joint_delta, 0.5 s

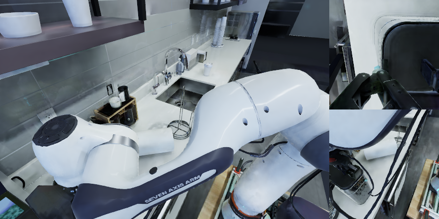R joints -15 -7 57 -114 1 115 130, 418 379 235, 12 0 -99, 99 2 12, 51. Camera 127 423 757, 45 -65 -61, -82 -57 0

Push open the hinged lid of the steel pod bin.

R505471497477505528503536
